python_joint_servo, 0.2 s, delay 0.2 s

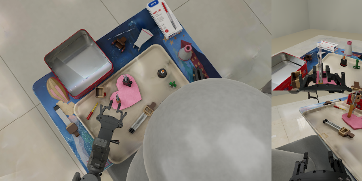R joints -10 41 -86 -58 1 -56 -22, 34 -104 45, 41 85 -34, 90 -44 1, 47. L joints 7 28 53 -56 -21 -60 -14, 251 56 124, 61 -80 0, -79 -61 -1, 21. Camera 107 74 1241, 13 -9 -99, -59 -81 0
right.servo_j([-0.178, 0.715, -1.494, -1.011, 0.013, -0.985, -0.392])
right.gripper.move(0.047)
left.servo_j([0.128, 0.493, 0.928, -0.976, -0.363, -1.044, -0.243])
left.gripper.move(0.021)

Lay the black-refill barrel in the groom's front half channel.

right.gripper.move(0.048)
left.servo_j([0.086, 0.416, 0.933, -0.857, -0.369, -1.076, -0.266])
